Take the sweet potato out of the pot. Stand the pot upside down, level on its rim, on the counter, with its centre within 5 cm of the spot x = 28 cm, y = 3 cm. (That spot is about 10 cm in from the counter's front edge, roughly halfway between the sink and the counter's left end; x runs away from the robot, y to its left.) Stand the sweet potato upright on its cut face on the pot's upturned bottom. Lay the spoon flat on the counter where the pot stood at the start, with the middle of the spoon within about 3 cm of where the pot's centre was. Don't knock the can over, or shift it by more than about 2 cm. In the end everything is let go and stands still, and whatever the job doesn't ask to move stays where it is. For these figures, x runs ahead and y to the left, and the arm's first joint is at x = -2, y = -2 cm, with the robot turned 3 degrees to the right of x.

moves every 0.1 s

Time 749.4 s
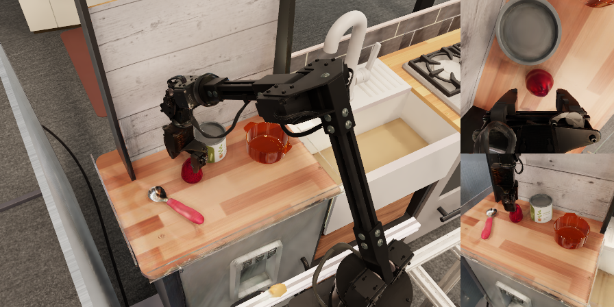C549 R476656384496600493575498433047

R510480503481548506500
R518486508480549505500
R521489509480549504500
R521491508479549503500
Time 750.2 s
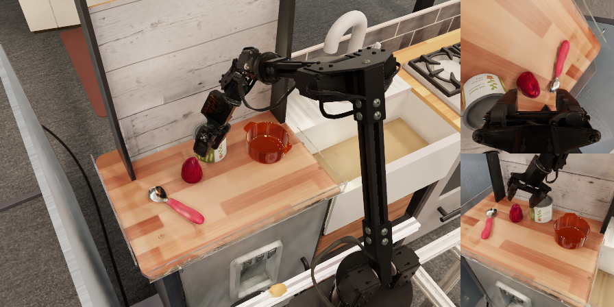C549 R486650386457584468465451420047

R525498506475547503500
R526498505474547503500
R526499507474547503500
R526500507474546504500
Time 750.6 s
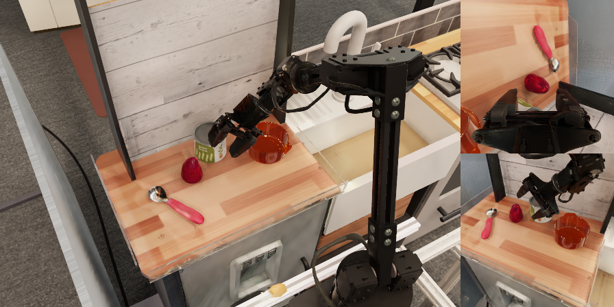C549 R494650387431569476432428487047

R527501507473546506500
R527501506472545506500
R529502507471545507500
R528502506472545509500
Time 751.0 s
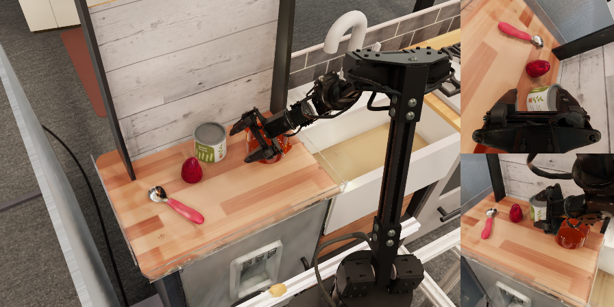C549 R502651389417556499452431555048

R529503505471545510500
R529504504471544512500
R530504506473543513500
R532505505473543514500
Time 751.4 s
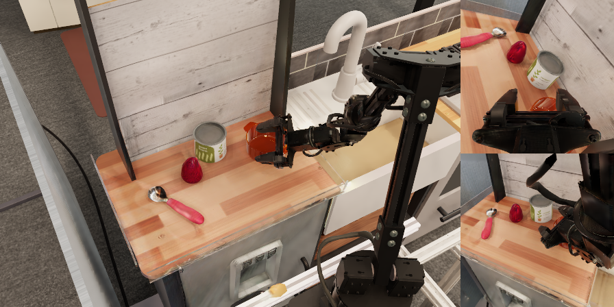C549 R511653391417548529508459591048

R533505504473543516500
R534506504474542517500
R530505503480534515500
R526504502485528512500
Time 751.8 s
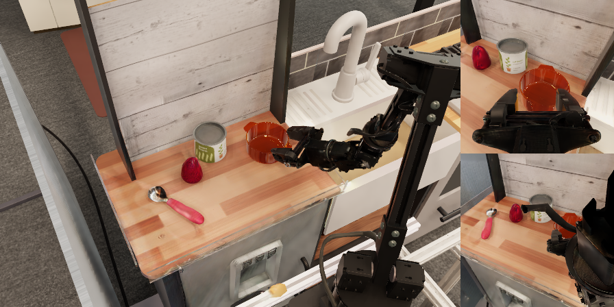C549 R520654393428545553555491583048

R516502501492516507500
R508500500497506502500
R504499500
R504500499
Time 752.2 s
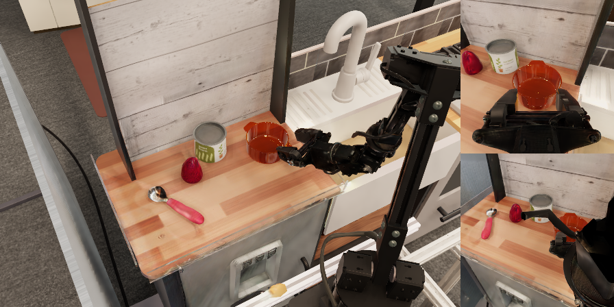C549 R524655394432545558565500576048

R503500499
R503499499
R503500500
R502500500
hold
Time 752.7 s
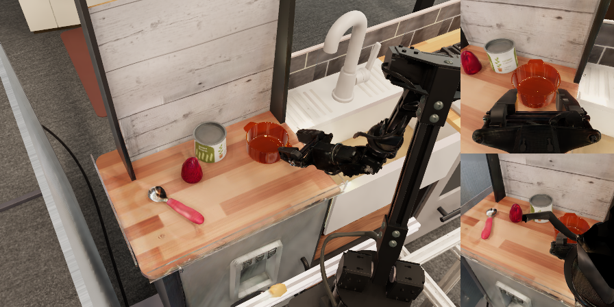C549 R524655394433545559566500575048

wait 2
R497504503501499501500
R494508505502498501500
R491511505503497500500
R490511507503497500500
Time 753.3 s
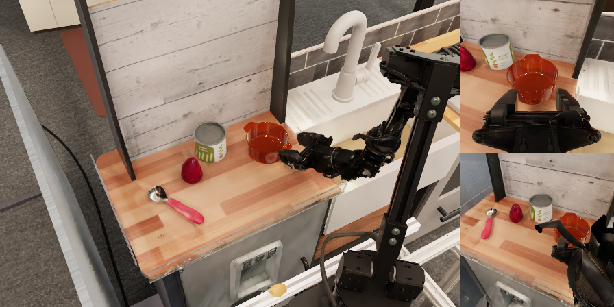C549 R525658395434545560567500574048

R489509505502497501500
R491506503502497501500
R493503501502497500460
R495500501502498500460
